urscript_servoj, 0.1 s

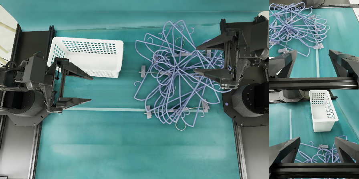R joints -11 -48 44 -1 28 -3, 64 -169 342, 19 90 -40, 98 -18 6, 56. L joints -1 -45 53 -2 16 2, -8 152 290, -3 -91 -41, -100 3 1, 56. Camera -144 5 799, 26 1 -97, 0 -100 -1
servoj([-0.1859, -0.8437, 0.7690, -0.0216, 0.4840, -0.0528]) # right
rq_move(0) # right
servoj([-0.0120, -0.7870, 0.9219, -0.0345, 0.2849, 0.0265]) # left
rq_move(0) # left

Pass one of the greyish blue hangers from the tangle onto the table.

servoj([-0.2970, -0.7639, 0.5732, 0.0542, 0.7759, -0.1592]) # right
servoj([-0.0061, -0.7174, 0.7706, -0.0528, 0.5067, 0.0571]) # left
